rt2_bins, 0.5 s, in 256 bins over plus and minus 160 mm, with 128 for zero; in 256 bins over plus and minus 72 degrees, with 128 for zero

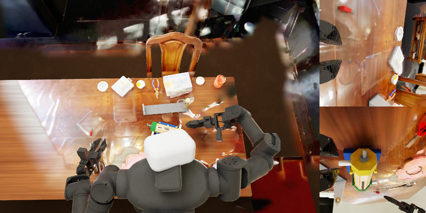R 329 -162 79, -1 88 -48, 14 48 87, 21. L 248 396 70, 82 -21 -53, -14 -98 17, 27. Camera 28 25 1325, 33 0 -94, -2 -100 0

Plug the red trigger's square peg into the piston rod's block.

0 128 128 128 128 128 128 195 127 197 111 143 121 136 178
